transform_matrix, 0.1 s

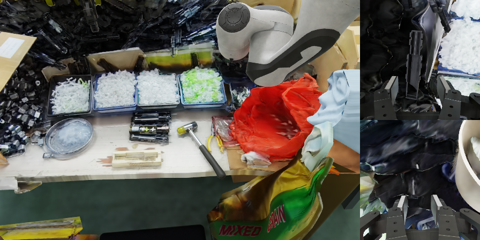R 677 -248 140, 58 -21 -79, -34 -94 1, 32. L 768 191 262, 17 1 -99, -98 -12 -17, 50. Camera -124 -13 727, 69 -4 -72, -8 -100 -2
right matrix: 0.741 -0.343 0.577 0.677 -0.267 -0.939 -0.215 -0.248 0.616 0.005 -0.788 0.140; gripper: 0.032
left matrix: 0.123 -0.978 0.166 0.768 -0.992 -0.124 0.005 0.191 0.016 -0.165 -0.986 0.262; gripper: 0.050

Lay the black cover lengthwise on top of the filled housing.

right matrix: 0.737 -0.343 0.583 0.678 -0.265 -0.939 -0.218 -0.247 0.622 0.006 -0.783 0.139
left matrix: 0.122 -0.979 0.165 0.768 -0.992 -0.123 0.005 0.191 0.015 -0.165 -0.986 0.262
